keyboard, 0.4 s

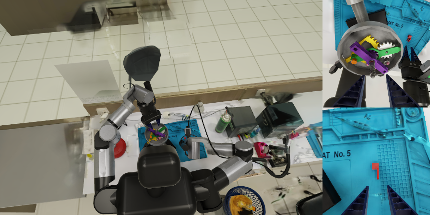R 154 1268 452, -4 87 50, 100 0 8, 33. L -64 1040 474, 20 96 -19, 90 -10 43, 39. Camera 1323, -2 86 51, 100 2 0

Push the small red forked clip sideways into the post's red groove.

L> d11 r39 w9 i4 q7 l13 x1
